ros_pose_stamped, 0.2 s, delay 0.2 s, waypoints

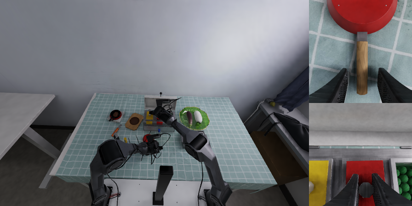R 477 -6 162, 61 -8 -79, -2 -100 9, 16. L 256 51 18, 33 8 -94, 23 -97 0, 36. Camera -110 38 865, 70 0 -71, 2 -100 2
right_pose: {position: {x: 0.4772, y: -0.0063, z: 0.1619}, orientation: {x: 0.945, y: 0.005, z: 0.323, w: 0.043}}
right_gripper: {position: 0.0157}
left_pose: {position: {x: 0.2556, y: 0.0515, z: 0.0182}, orientation: {x: -0.979, y: -0.114, z: -0.170, w: 0.019}}
left_gripper: {position: 0.0361}

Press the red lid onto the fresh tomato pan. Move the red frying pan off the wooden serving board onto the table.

right_pose: {position: {x: 0.4790, y: -0.0062, z: 0.1550}, orientation: {x: 0.946, y: 0.007, z: 0.323, w: 0.041}}
right_gripper: {position: 0.0011}
left_pose: {position: {x: 0.2459, y: 0.0530, z: 0.0635}, orientation: {x: -0.979, y: -0.114, z: -0.167, w: 0.022}}
left_gripper: {position: 0.0359}
